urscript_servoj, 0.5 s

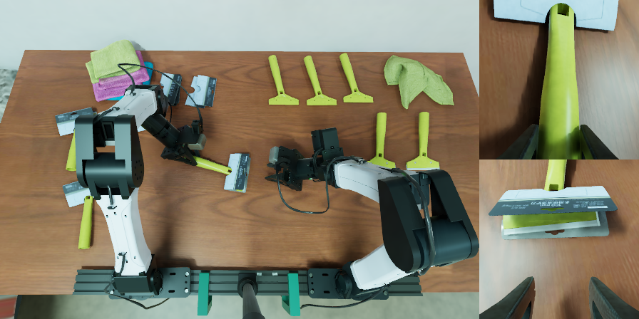R joints 11 104 41 -4 -48 -56, 296 -64 42, 11 78 -62, 98 -18 -5, 38. L joints -1 135 94 -75 36 107, 340 160 32, -35 -58 -74, -94 22 27, 27. Camera 64 34 794, 34 -1 -94, 0 -100 1
servoj([0.1941, 1.8121, 0.7238, -0.0751, -0.8400, -0.9832]) # right
rq_move(153) # right
servoj([-0.0111, 2.3553, 1.6384, -1.3047, 0.6244, 1.8754]) # left
rq_move(183) # left

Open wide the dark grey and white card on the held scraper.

servoj([0.1706, 1.8521, 0.7624, -0.0955, -0.9207, -1.0869]) # right
rq_move(155) # right
servoj([-0.0160, 2.3369, 1.6377, -1.2761, 0.5864, 1.8389]) # left
rq_move(255) # left
